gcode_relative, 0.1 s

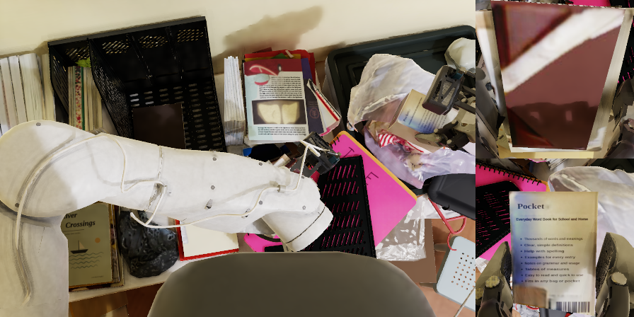R 419 -338 308, 29 50 -82, 87 -50 0, 80. L 302 -73 218, 21 -5 -98, -73 -67 -13, 106. Camera 188 11 1070, 21 -1 -98, -3 -100 0

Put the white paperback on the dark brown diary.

T1 G91 G1 X0.0 Y0.0 Z0.0 A0.0 B0.0 C0.0 S55.4
T2 G91 G1 X6.0 Y14.5 Z7.7 A0.0 B0.0 C1.9 S87.8
